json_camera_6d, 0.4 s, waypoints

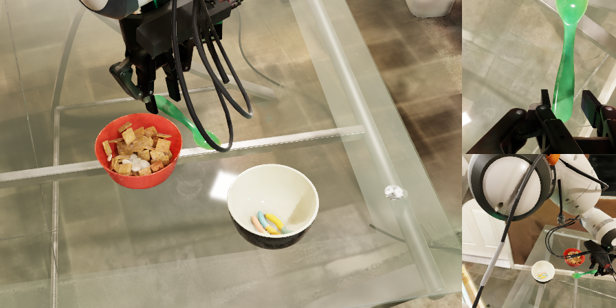R -103 -83 1025, 11 75 65, -74 50 -45, 39. Camera 721, 0 -67 -74
{"arm": {"position": [-0.103, -0.083, 1.025], "rotation": [0.665, 0.430, -0.610, -0.739, 0.499, -0.453], "gripper": 0.039}}

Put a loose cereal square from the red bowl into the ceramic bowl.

{"arm": {"position": [-0.108, -0.113, 0.981], "rotation": [0.766, 0.392, -0.510, -0.638, 0.562, -0.526], "gripper": 0.034}}
